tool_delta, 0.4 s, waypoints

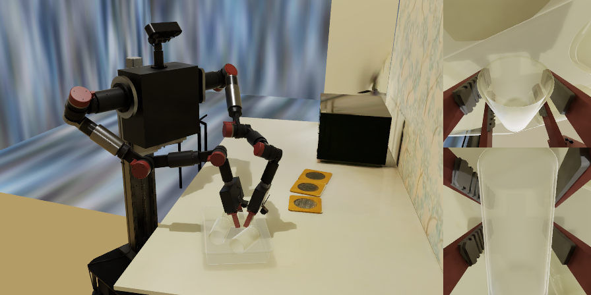R 71 858 1507, 26 96 -7, -28 1 -96, 62. L 107 857 1496, -36 93 -8, -27 -19 -95, 62. Base. Head 0 48. Camera 890, 0 34 94, 100 0 0

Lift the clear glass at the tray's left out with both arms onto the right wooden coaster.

R544501407499516501493 L483522396500514504493 B500500500
